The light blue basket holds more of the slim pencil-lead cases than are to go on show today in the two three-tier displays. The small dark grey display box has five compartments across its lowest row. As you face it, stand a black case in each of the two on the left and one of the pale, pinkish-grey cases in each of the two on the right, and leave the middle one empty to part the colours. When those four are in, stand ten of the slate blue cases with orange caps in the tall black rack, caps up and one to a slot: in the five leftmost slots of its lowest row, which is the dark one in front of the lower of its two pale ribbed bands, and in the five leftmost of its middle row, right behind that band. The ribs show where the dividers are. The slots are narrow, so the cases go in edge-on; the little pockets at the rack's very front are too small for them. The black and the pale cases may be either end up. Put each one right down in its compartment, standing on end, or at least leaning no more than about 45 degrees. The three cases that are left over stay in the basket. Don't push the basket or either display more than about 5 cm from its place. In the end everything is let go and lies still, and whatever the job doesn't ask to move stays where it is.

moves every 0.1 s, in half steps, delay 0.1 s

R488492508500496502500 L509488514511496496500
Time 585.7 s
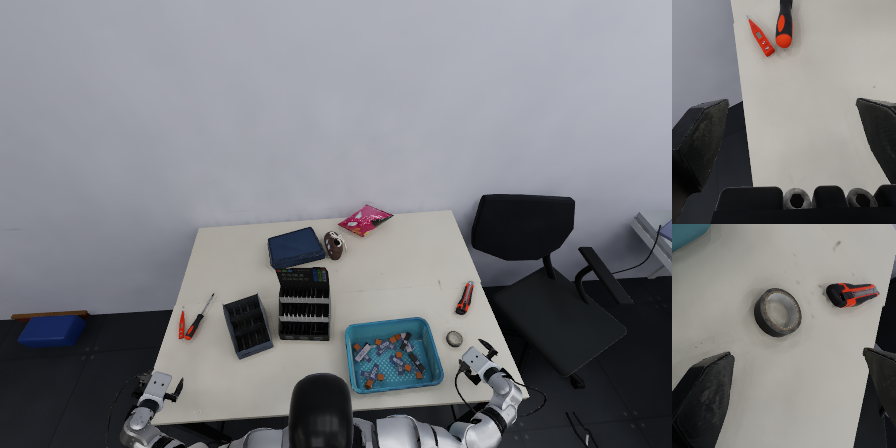C548 R594752341482557580565446553083e568718276 L364747320490553584590542485084e410719263

R477484513500490502500 L516478528520492494500
R450464530499480504500 L540448562542484485500
R429448542501472506500 L555424586558480476500
R408438548496464509500 L580418595559480464500
R398434547494462509500 L590418593553482456500
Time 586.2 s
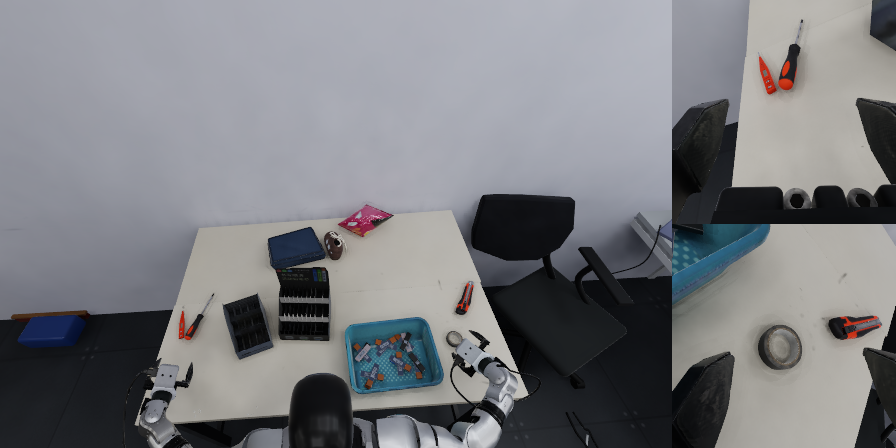C548 R583744347468557576557448563083e569716277 L373739333485529594595530506084e413725260

R389436539490460508500 L606434585535490452500
R383442532484460507500 L616448576521496451500
R373452518474460505500 L629470565500508455500
R367462508465462501500 L639482557489514459500
R372488488454468496500 L646496542473522472500
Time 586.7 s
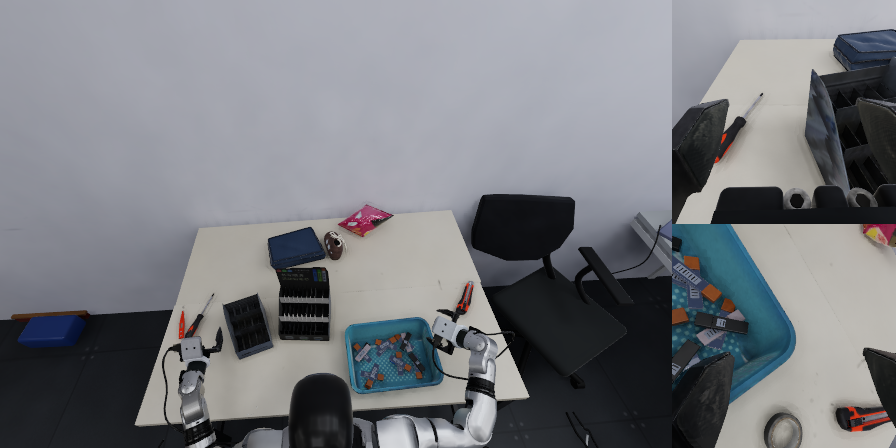C548 R557731354447565554535459584083e570709284 L398728350490521597599495511084e416730266

R380510476446474492500 L651502531467528483500
R400538460439486489500 L650514514457536501500
R413554450436494486500 L647518503454540513500
R441554452443500488500 L613520496461536518500
R461544463457504489500 L584522492470528516500
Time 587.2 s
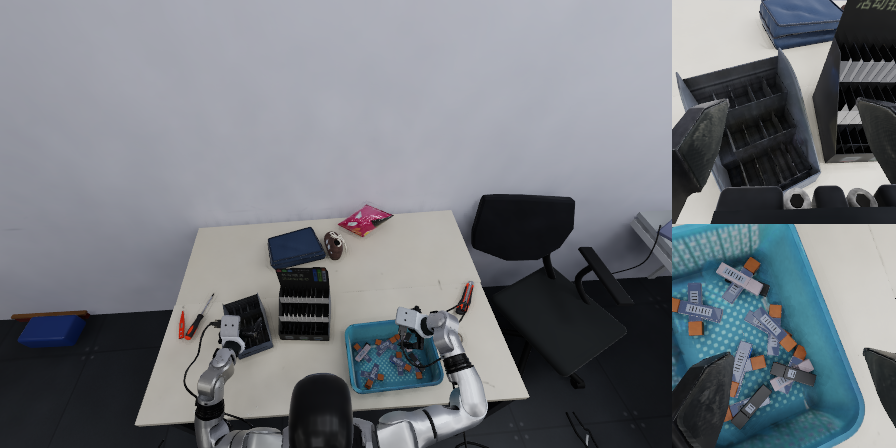C548 R535736346447583517521494598083e568703293 L429727355514545588599493488084e415727279

R486526481477504493500e495490515 L541516492484514509500
R493510494491502496500e498488508 L519508496493506503500e495488503
L504502499e493490494
R495498505 L503496503
R499494506 L501494504
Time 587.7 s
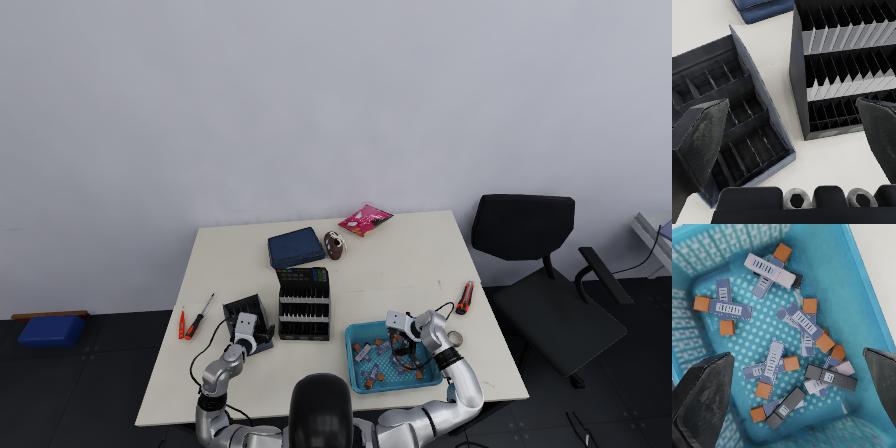C548 R533741343451587508522504597083e567702295 L434729353518553583598496482084e414724283

R498492508 L499494504
R498492508 L497494503
R499494506 L499494504
L500496502
hold
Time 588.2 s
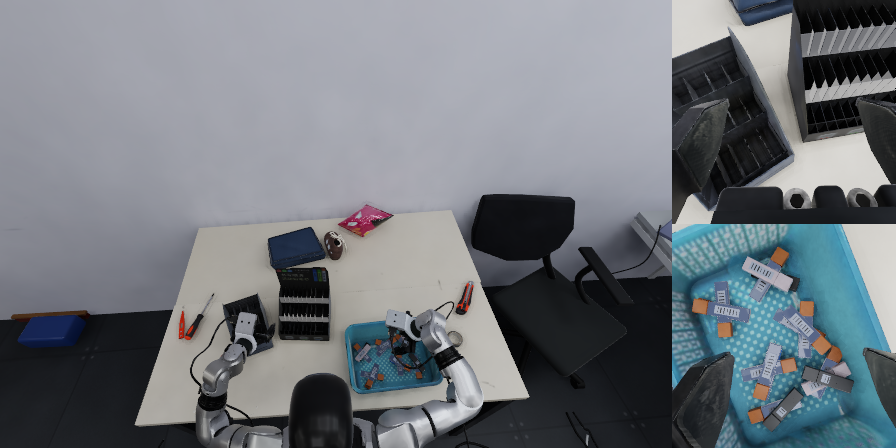C548 R533740344450586509523503597083e567702296 L434729353518552584598496482084e414724283

hold
hold
hold
R505506503507490495460
R511512506512478490460
R522522513523456478460
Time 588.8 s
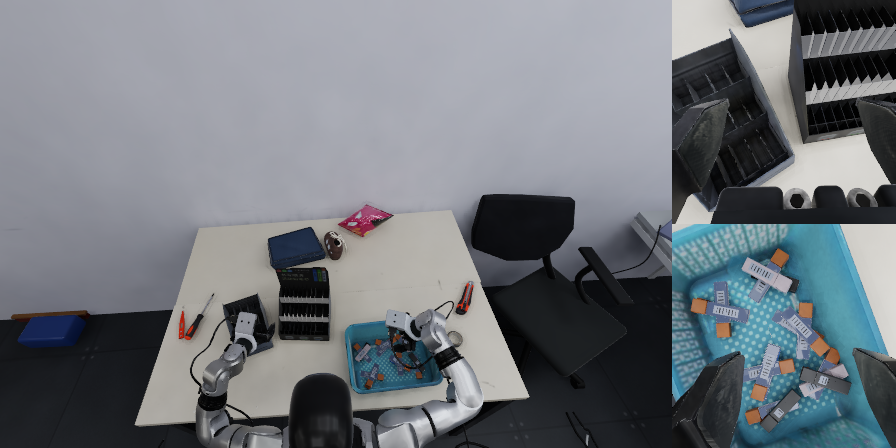C548 R533740345451586510517499598051e567703296 L434729353517552584598496482084e414724283

R529530517529438469477
R535536518528426463489
R537536518525420460500
R539536517518416455500e480498535
R542538513513412452500e475494542
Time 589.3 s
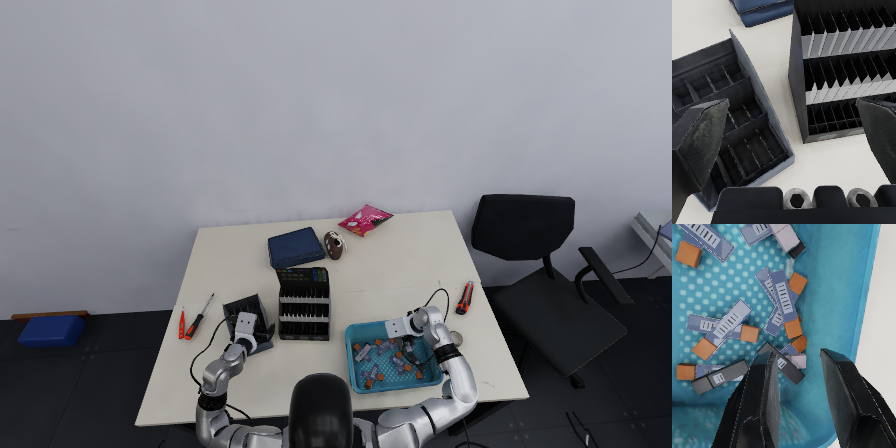C548 R539746349468595507463481591029e564705300 L434729353517552584598496482084e414724283

R545544510501414449500
R545550508491418447500
R540538505491440457500
R537526500491460467500
R524514495494480482500
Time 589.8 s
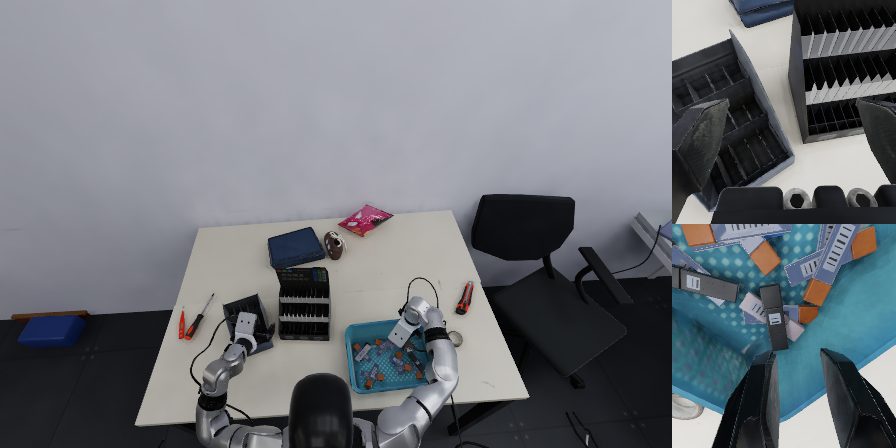C548 R547754351498600498419499559029e557705310 L434729353517552584598496482084e414724283

R511508496496490491500e494488509
R505502497e500488502
R503502497
R499504496
hold
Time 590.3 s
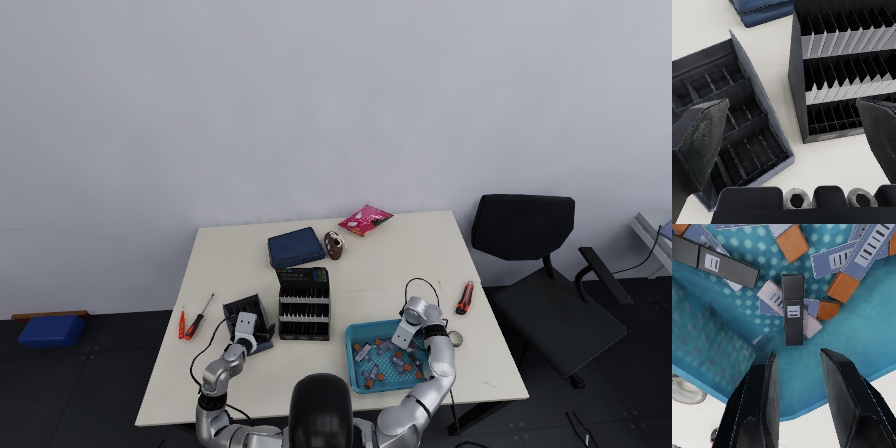C548 R549754351502600497417503555029e556704311 L434729353517552584598496482084e414724283

hold
hold
hold
hold
hold
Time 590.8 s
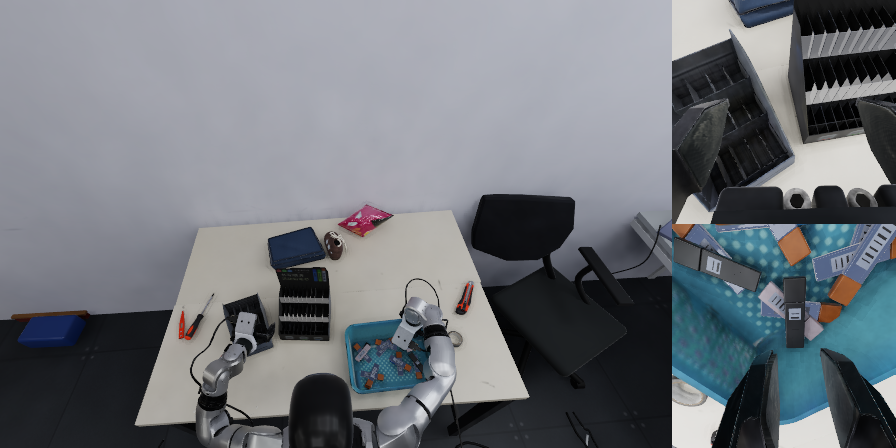C548 R549755350502600496416504555029e556704311 L434729353517552584598496482084e414724283

R500516500
R498532500
R500548498498498498500
R503554497
R505546497
R507538497
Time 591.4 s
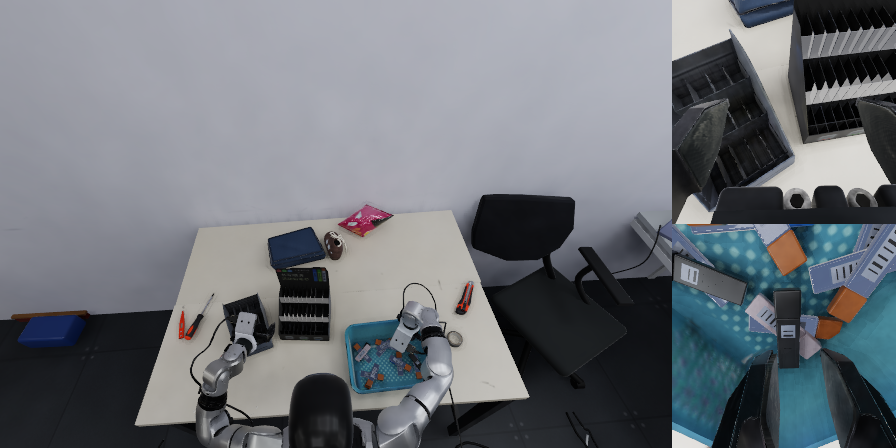C548 R548763350501600497416503554029e555707312 L434729353517552584598496482084e414724283

R507522497
R507514495
R507506495
R505504497
R505504497
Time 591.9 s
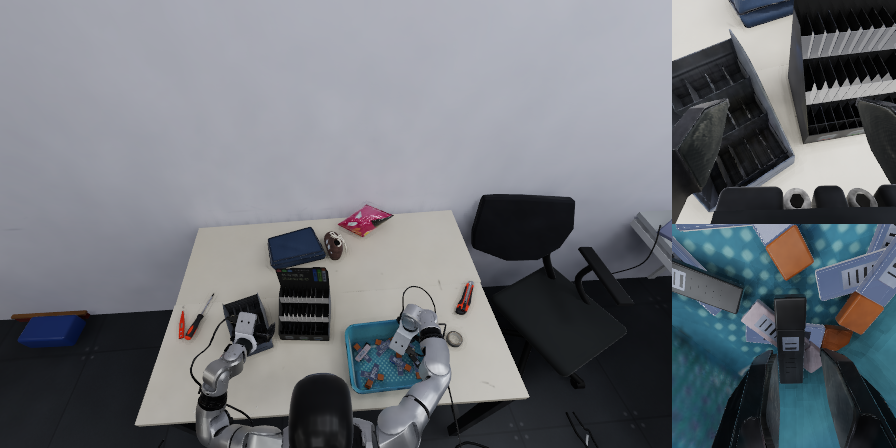C548 R548765351501600497416503554029e554708312 L434729353517552584598496482084e414724283

R505504497
R503504497
R502502498
hold
hold
hold
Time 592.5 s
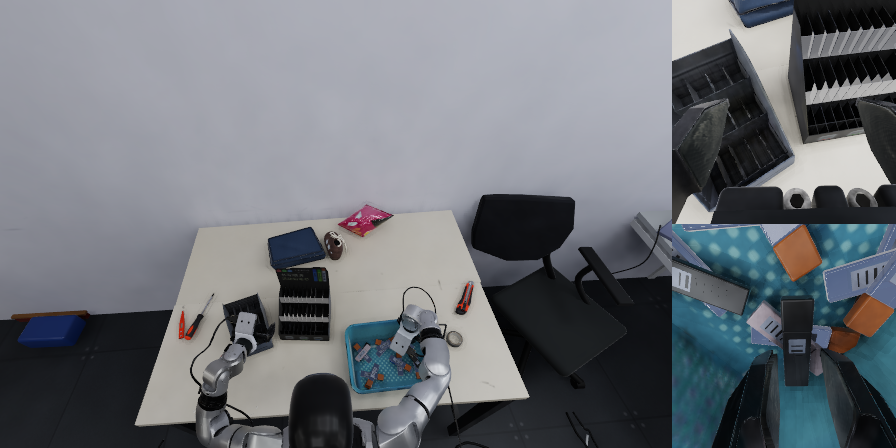C548 R549766350502600496416504554029e554708312 L434729353517552584598496482084e414724283

hold
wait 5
R500500500500500500471
R500500500500500500471
R500502500500500500485
R500502500500500500486 Le495492495
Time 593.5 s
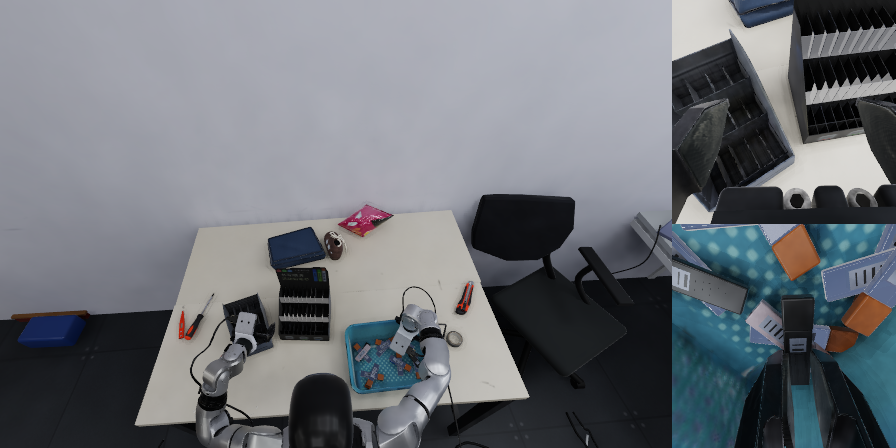C548 R548765350502600496416504554015e554708312 L434729353517552584598496482084e414724283

R500500500500500500486 Le495492495
R500500498500500502486
R500490498 L521502498502502492460
R500478498 L538502494505502485460
R487454501504504509490 L582500489510504461460
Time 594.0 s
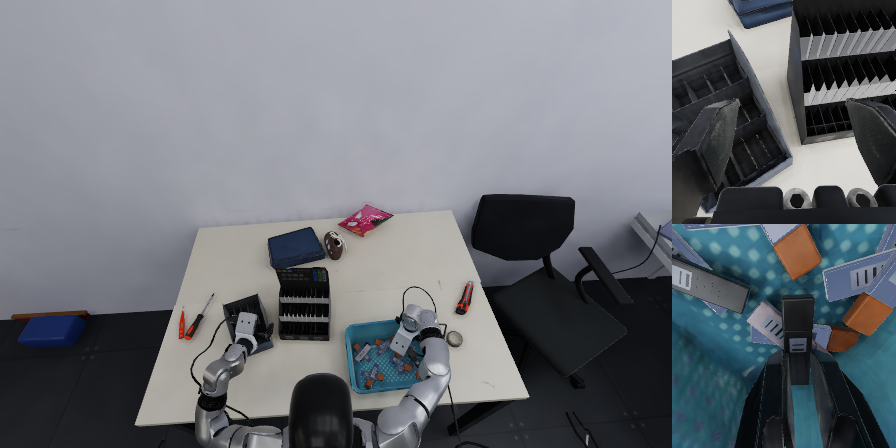C548 R549765350503600495416505554015e555707311 L437729353520550584598492482051e417727282

R472434504511510517490 L612496483514502444475
R438430505521524537490 L633492480510500426487
R407438502527534555490 L638492479505496419500e586576488
R374440505527548573490 L638496479494494415500
R358436512524556585490e533488454 L636496478486492413500
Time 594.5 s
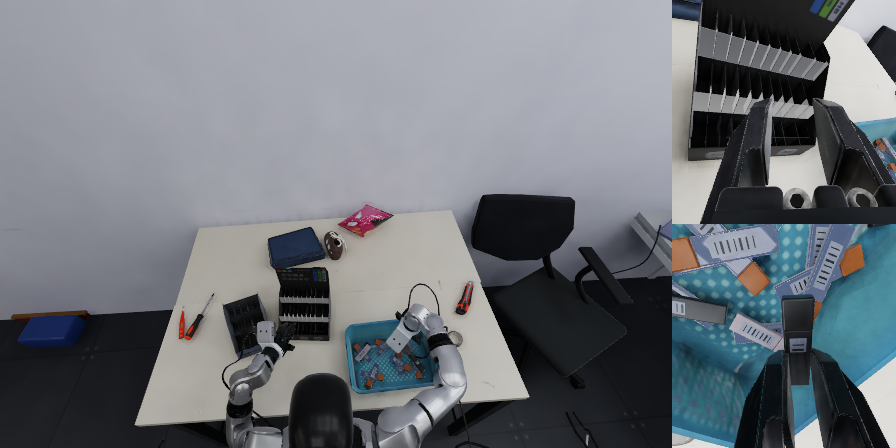C548 R537753350477597511430476568015e562705304 L464728350538529588580443484026e432742281

R352436511508564588490e516498475 L606496482484494431500
R358440506490568586490 L577498484486496452500
R361448500466566570490 L543500491493500478500
R369448500451562555490 L526498491498502491500
R376454498432554528490 L516500493
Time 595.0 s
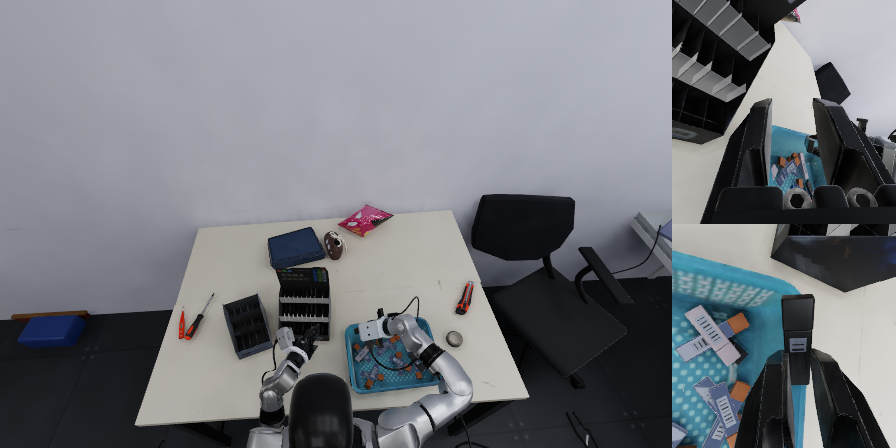C548 R504740353437573525490460591015e560705305 L477727349542523588557418494026e448748279

R381462493420546511490 L512498492
R416478492427534496490 L514498493
R451496491439526489490 L514498493
R486502499465516490490 L510500494
R495502497484508497490 L505500497
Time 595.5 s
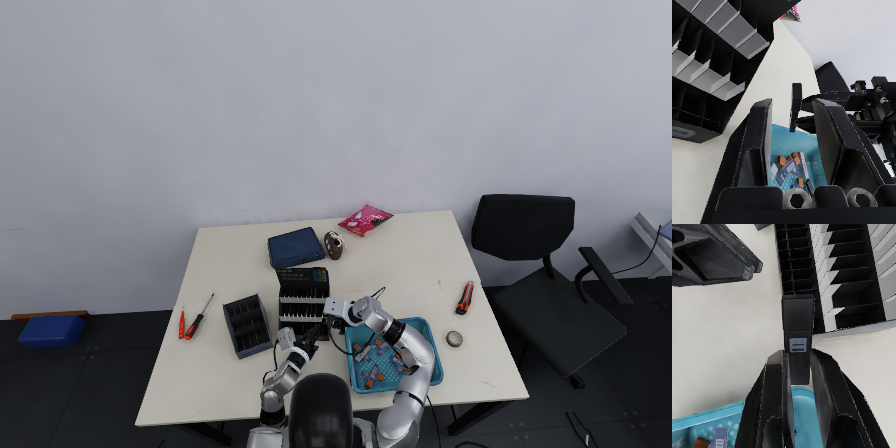C548 R484734353440580506513502599015e544702319 L478727348543523588557418494026e448748279

hold
R498496500
R498494500
R496494499
R498494502
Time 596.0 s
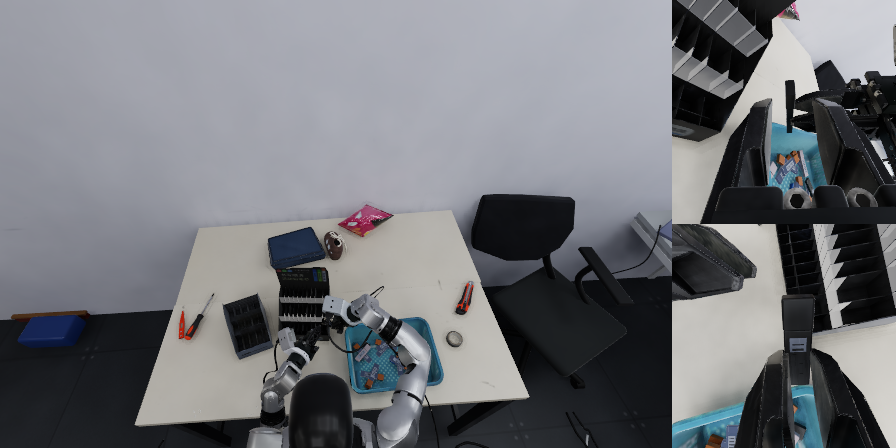C548 R485734353440580506515504599015e542702320 L479727348543523587557418493026e448748278

hold
hold
hold
L507504508
L513508515
L521514527
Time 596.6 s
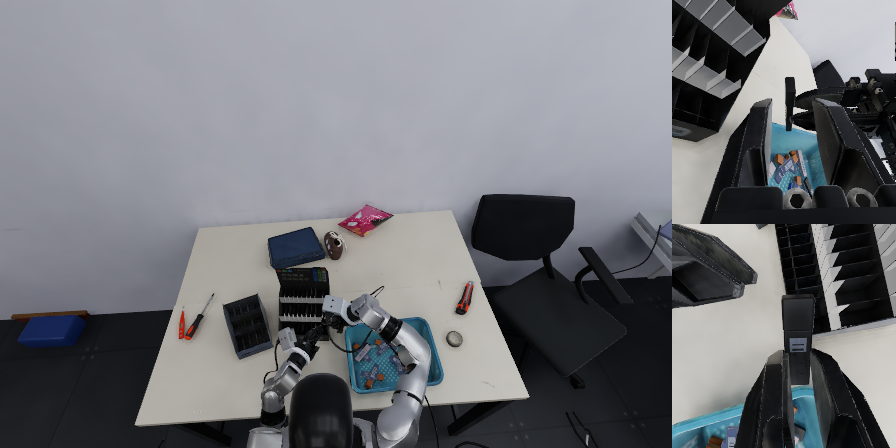C548 R485734353440580506515504599015e542702320 L480728349543522587556418493026e449748279

L524516532
L520514531
L515510526
L509504516
L505502507
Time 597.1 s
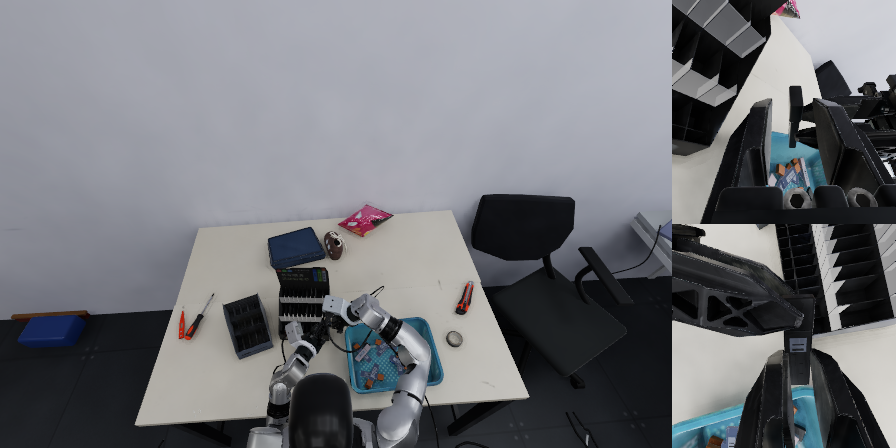C548 R485734353440580506515504599015e542702320 L483730354543523587557418493026e451748281

L502500502500500500474
L502498502500500500474
L502500502500500500488
L500502502500500502495
R500500498500500500514
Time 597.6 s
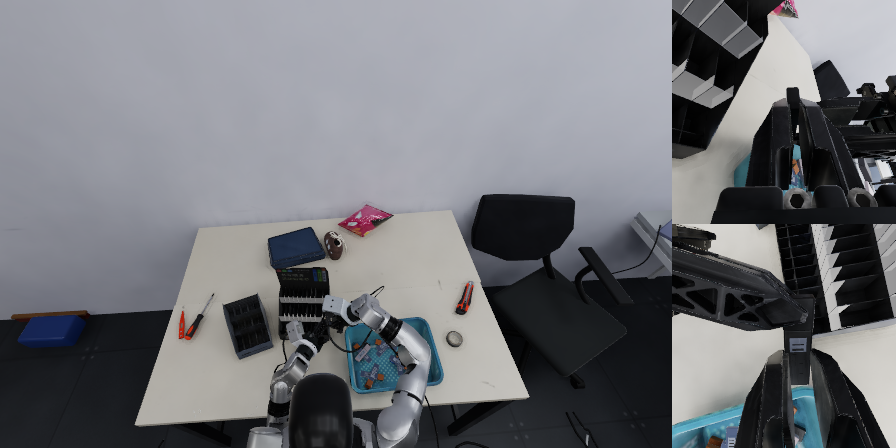C548 R485734353440580506515504599015e542702320 L484730354544522587556418492005e452748282

R500498498500500500514
R511492496503498497511
R522486494503496495500
R537494490514480485500 L480500496498494508496
R546508485524466476500 L460500493497488514496
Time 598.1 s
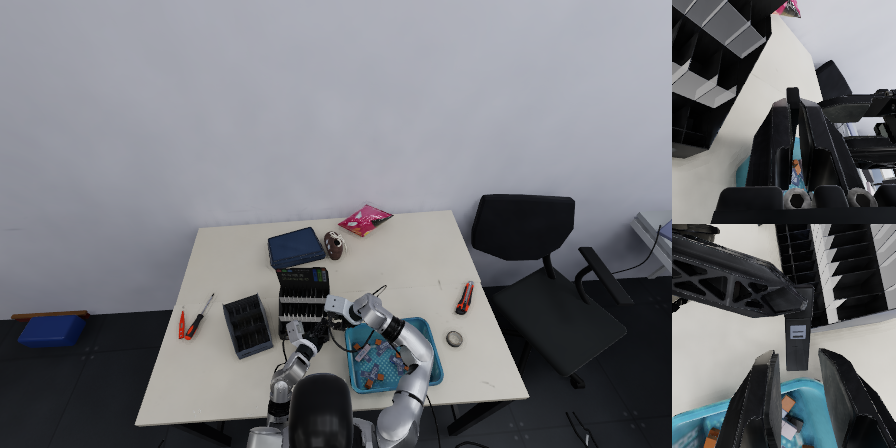C548 R490732352443582505509500600027e545700318 L482731354541525588559420495005e449747282

R555536481533446462500 L417500486494476529495
R554554477537432453500 L383500481489468543495
R557568473530422445500 L358502475487462552495
R559572474523418442500 L353500472488460555495
R560572476511422441500 L349500471488458555495
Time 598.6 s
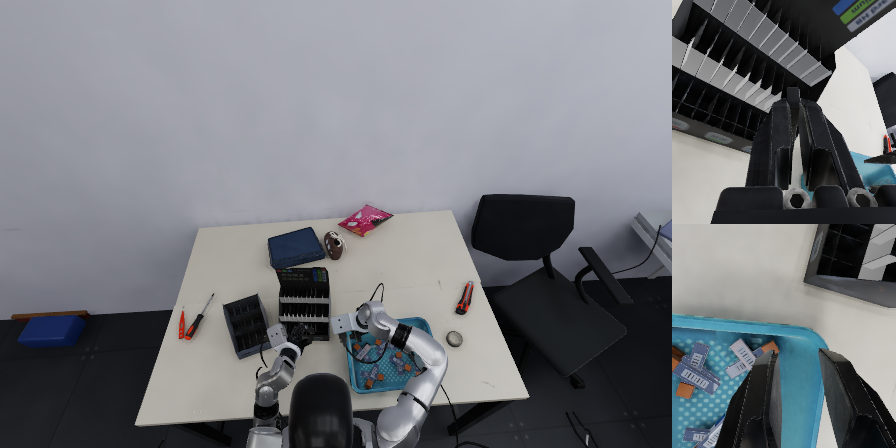C548 R501743346469595502462485591027e550697316 L458732351510540591580443516005e440745282

R562570477502428443500 L346502473488458555495
R553556483498446454500 L342504472488460555495e418466462
R543544489497460465500 L340504471490460555495e425464449
R524524495498478481500 L347506477493462550495
R513512499500490490500 L356506483496464546495
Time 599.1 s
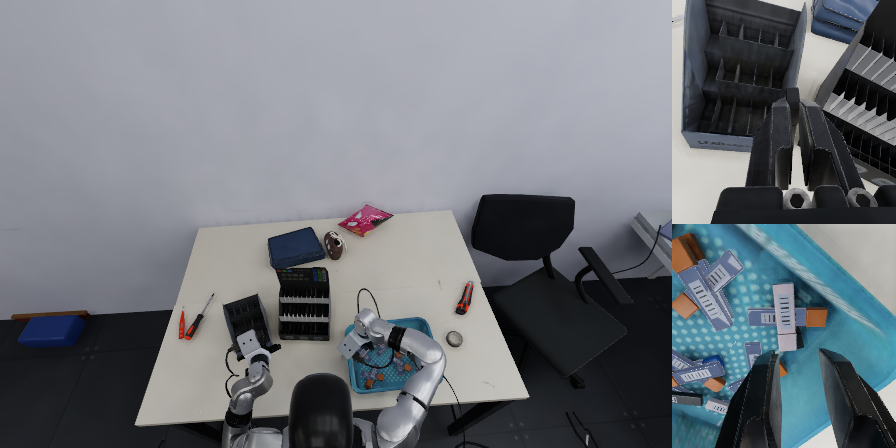C548 R511754341500600496427503568027e549697317 L426735346468543584588481543005e426740276

R506504501e496484501 L388520496498472536495
Re495482503 L417528506498478528495
R502504498 L450530512501486516495
R503506497 L469526510500492510495
L481514502501494504495
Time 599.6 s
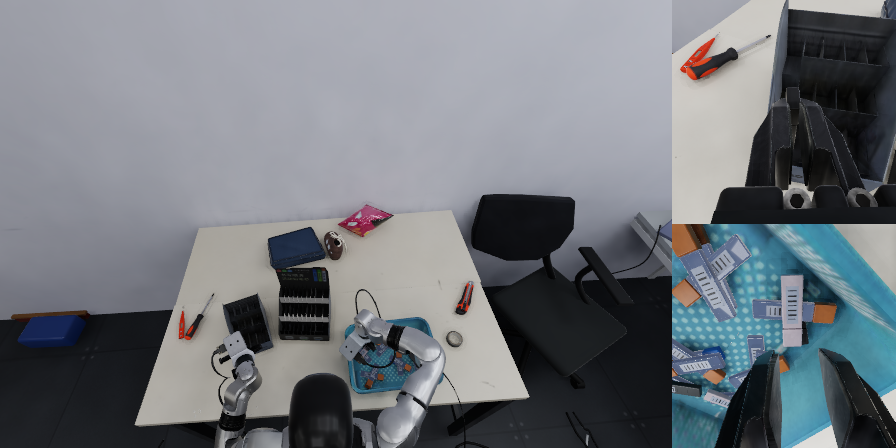C548 R512755341502600496426504568027e548696317 L412741347451538579584499554005e423739271

L486504499502494502495
L489498495
L489498495
L489496495
L489496495
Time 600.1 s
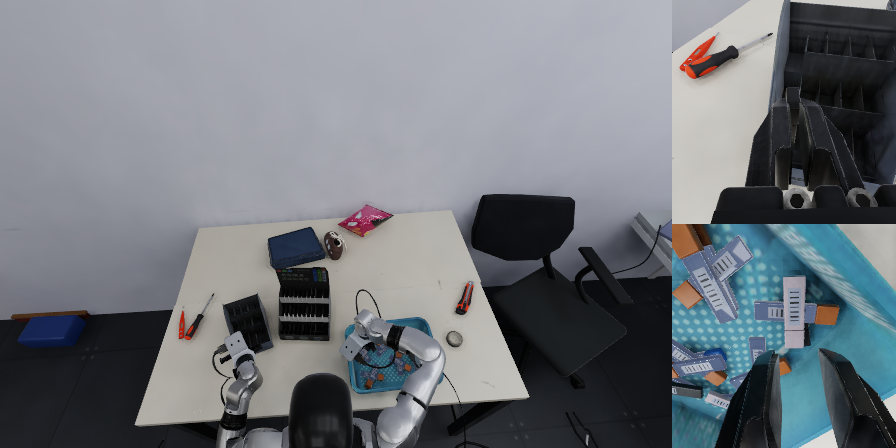C548 R512755341502600496427504568027e548696317 L411742347450537578584499554005e424739271

L489496495
L490496498
L494498499
hold
hold
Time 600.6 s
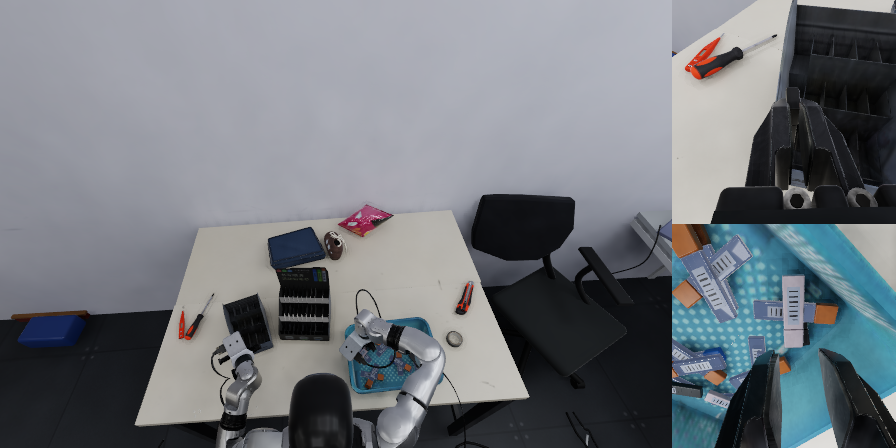C548 R512755342502600496427504568027e548696317 L410742347449537578583499555005e424739270

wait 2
R498518498 L496504499
R499536496 L493508496502502500495
R501550496 L494518499
R504550501 L496524499
R503540503 L502530502
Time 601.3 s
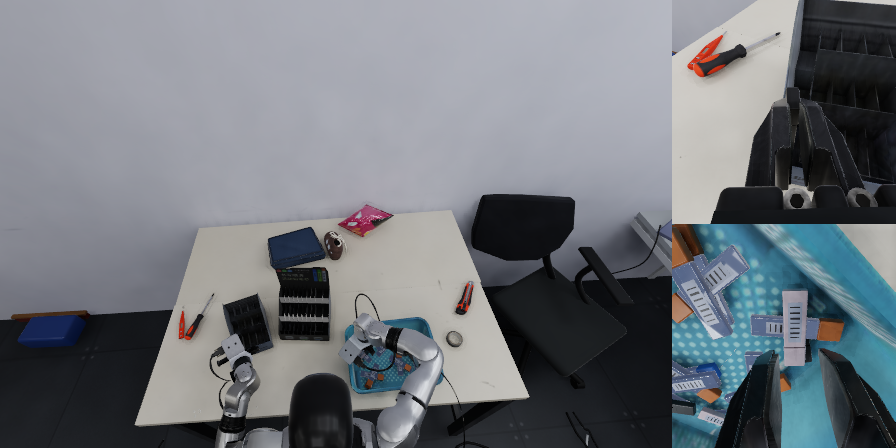C548 R511761340501600495426504567027e548699317 L408744346449536578583499556005e424739268

R503534503 L504538501
R504520501 L503536503
R504512501 L503534503
R504504501 L505522503
R504504499 L506512501
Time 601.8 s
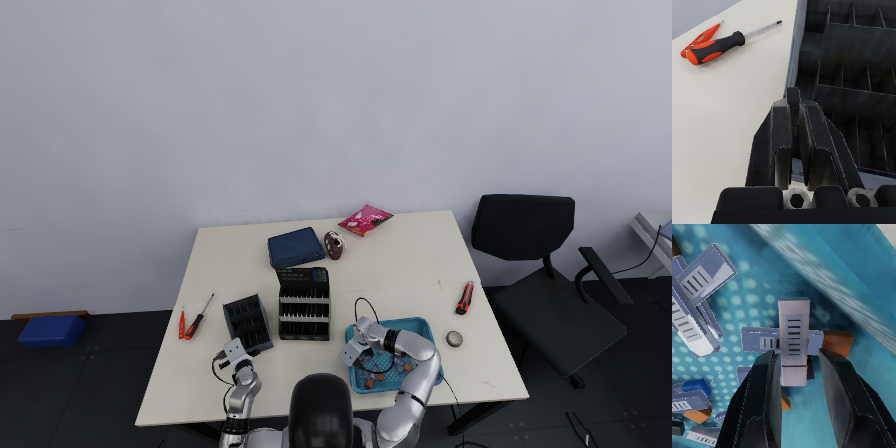C548 R511765341501600496427503568027e547701318 L408751346448536578583499556005e426740266

R502504498 L506504501
R502504498 L506504499
R504502499 L506504499
R502502498 L506504499
L506502501
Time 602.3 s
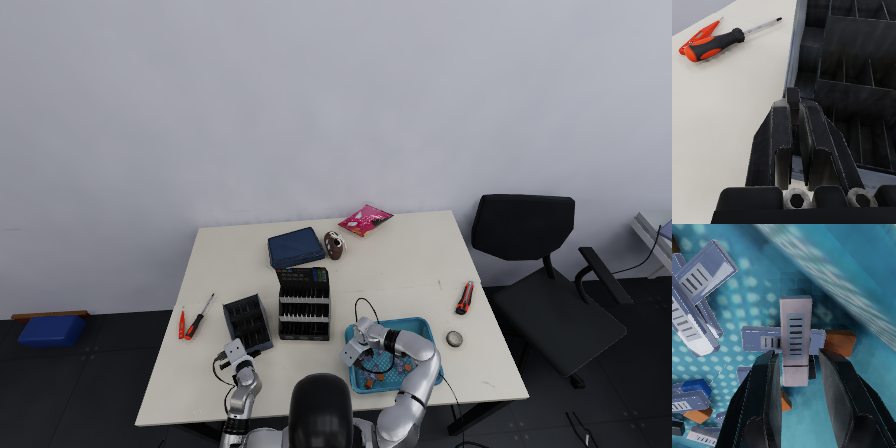C548 R512766341502600496427504568027e547701318 L408751346449536578583499555005e426741266

L504500501
hold
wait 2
L504510501
L505524503
R500500500500500500473 L502524502500500500514
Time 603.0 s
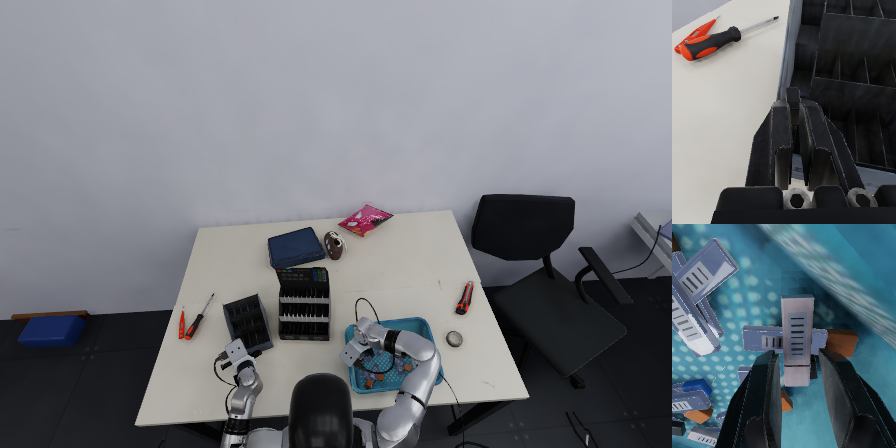C548 R512766341502600496427504568027e547701318 L409753347450536579584498555005e427741266

R500500500500500500473 L498516500498498500507
R500500500500500500485 L498506500
R500500500500500500486 L498504498
R500500500500500500486 L499500496
L502496492
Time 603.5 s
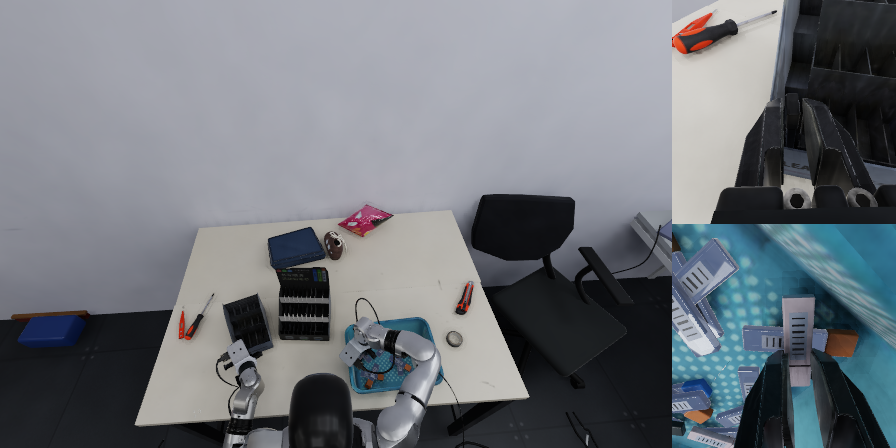C548 R512766341502600496427504568015e547701318 L410754346449536578583498555012e427741265

R500490500 L508482481
R500482500 L515466470
R498458502 L541454472505506489514
R494438501 L564448479509514477514
R487424501498506508490 L597452495514522462508
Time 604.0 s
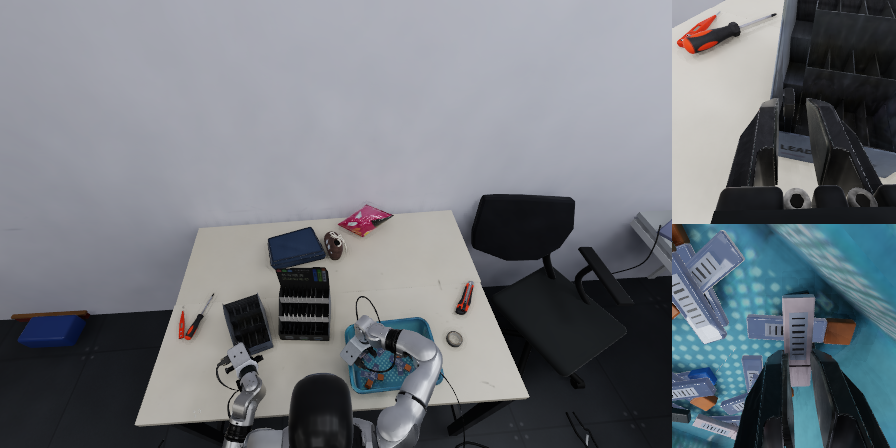C548 R513760342503600497427504568015e548699317 L416747342453537580585492553024e428742263

R482418500497512512490 L618460503515528450500
R463414508498532528490 L636462513516534444500
R446412515497548540490 L644462515515540442500
R437426519494562548490 L644464515512542443500
R432440522493566552490 L641468512510544447500
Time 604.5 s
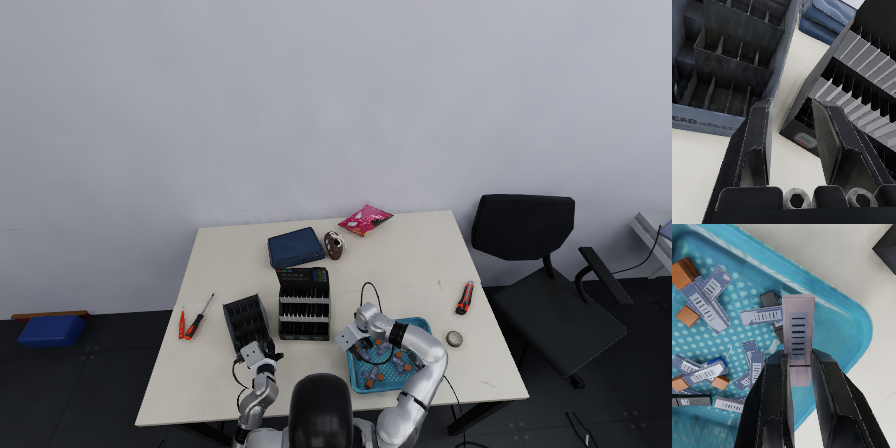C548 R505743344483598498446492584015e549694317 L443738345489537592583453530025e434745268

R431456524487572552490 L637468511509544451500e525510536
R431468526482574553490 L637468511508546453500e527508537
R431472526475570550490 L637468511506548452500
R433470526471566547490 L637472509504550452500
R446474521474548535490 L607480507501540466500
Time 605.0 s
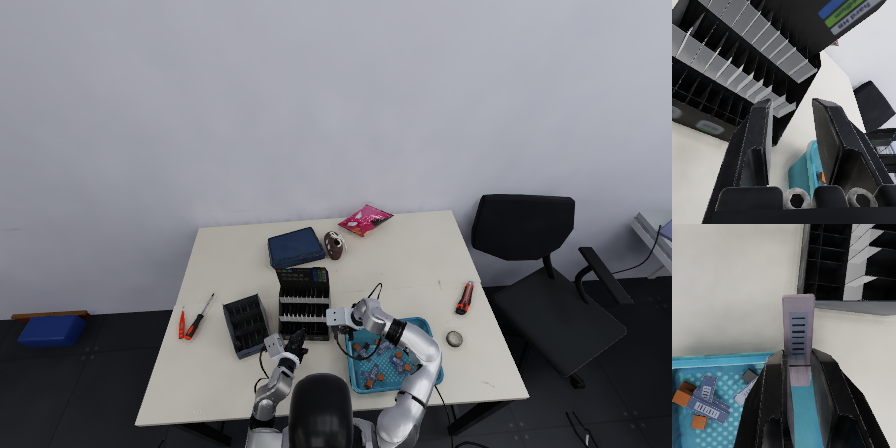C548 R488736351447585504503497600015e545697319 L473729348533526591563422499025e441747276

R464480515480534526490 L579488503501530478500
R482486508489518514490 L545494500499516487500
R489490502494508507490 L527498498499510494500
R494492501 L515498497499506496500
R494492501 L513498497500506498500
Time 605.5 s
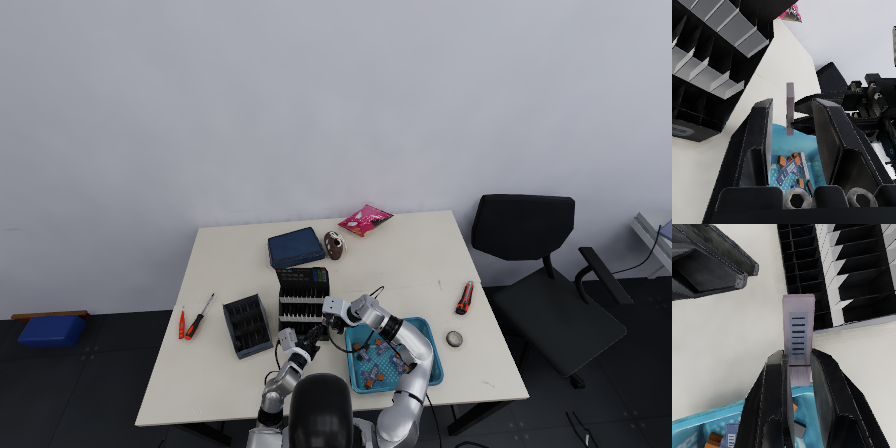C548 R486735353442581505515504599015e543699320 L479728348541523588558418494025e444748279

R494490501 L513498497500506498500
R494490499 L513498499
R494492499 L511498498
R496496499 L507500497
L502500498
